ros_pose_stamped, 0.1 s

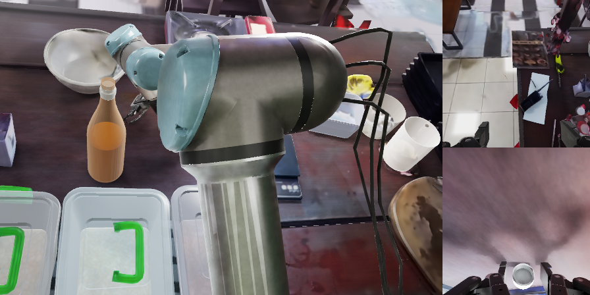R 606 -239 17, -34 -62 -71, 88 -48 0, 46. L 380 555 510, 46 0 -89, -1 -100 0, 88. Camera -1 -2 860, 56 -27 -79, -16 -96 22
right_pose: {position: {x: 0.6058, y: -0.2389, z: 0.0171}, orientation: {x: 0.795, y: 0.471, z: -0.329, w: 0.193}}
right_gripper: {position: 0.0461}
left_pose: {position: {x: 0.3798, y: 0.5550, z: 0.5100}, orientation: {x: 0.971, y: -0.004, z: 0.238, w: 0.001}}
left_gripper: {position: 0.0876}

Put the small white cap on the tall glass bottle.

right_pose: {position: {x: 0.6053, y: -0.2404, z: 0.0273}, orientation: {x: 0.796, y: 0.481, z: -0.319, w: 0.182}}
right_gripper: {position: 0.0509}
